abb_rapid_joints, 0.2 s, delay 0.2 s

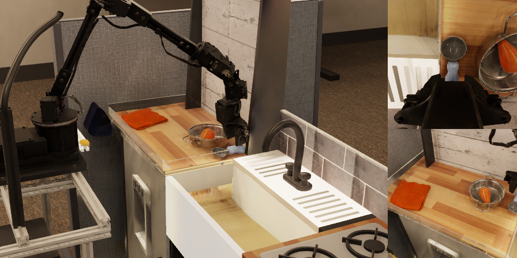R joints -22 28 7 13 49 144, 370 -133 44, 17 8 -98, -9 99 7, 32. Camera -220 -1189 543, 39 84 -37, 91 -42 1
MoveAbsJ [-22.4,27.7,6.9,13.4,48.7,144.3], vmax, fine, tool0;
g_MoveTo 32.2;

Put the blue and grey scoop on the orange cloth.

MoveAbsJ [-21.7,29.3,7.2,13.8,46.5,143.5], vmax, fine, tool0;
g_MoveTo 32.0;
